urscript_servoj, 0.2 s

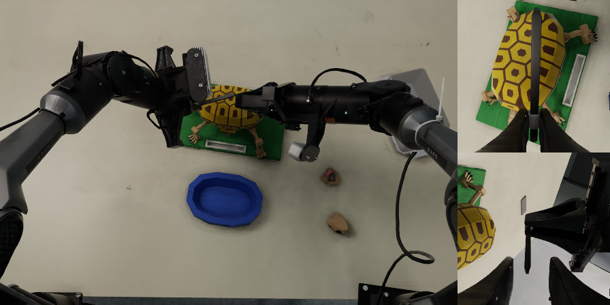R joints 14 102 -53 -89 -57 -59, 329 -28 181, 21 90 -39, -22 43 87, 30. L joints -24 101 -70 -30 44 81, 346 63 144, 22 -45 -87, -98 -13 -18, 10. Camera 7 -7 865, 33 1 -94, 0 -100 -1
servoj([0.2379, 1.7778, -0.9247, -1.5482, -0.9973, -1.0305]) # right
rq_move(178) # right
servoj([-0.4109, 1.7653, -1.2283, -0.5192, 0.7597, 1.4118]) # left
rq_move(231) # left

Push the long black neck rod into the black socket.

servoj([0.2571, 1.8032, -0.9413, -1.5158, -0.9743, -1.0522]) # right
rq_move(180) # right
servoj([-0.4100, 1.7616, -1.2272, -0.5213, 0.7688, 1.4160]) # left
rq_move(255) # left
